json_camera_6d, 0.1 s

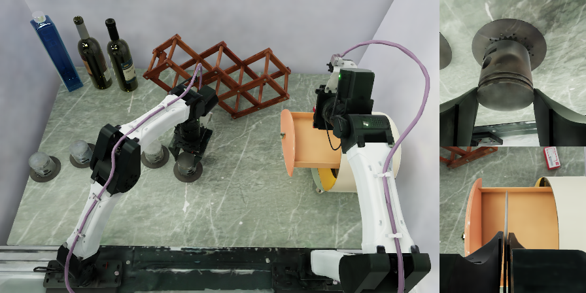R 254 -81 814, -1 -35 94, 100 4 2, 2. L -103 39 998, -5 53 85, 95 29 -12, 57. Camera 944, 4 -52 -85
{"right": {"position": [0.254, -0.081, 0.814], "rotation": [0.047, -0.937, -0.346, 0.999, 0.041, 0.024], "gripper": 0.002}, "left": {"position": [-0.103, 0.039, 0.998], "rotation": [0.307, -0.799, 0.517, 0.950, 0.288, -0.119], "gripper": 0.057}}

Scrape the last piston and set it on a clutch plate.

{"right": {"position": [0.254, -0.081, 0.814], "rotation": [0.047, -0.937, -0.346, 0.999, 0.041, 0.024], "gripper": 0.000}, "left": {"position": [-0.100, 0.039, 1.001], "rotation": [0.307, -0.800, 0.516, 0.950, 0.287, -0.120], "gripper": 0.016}}
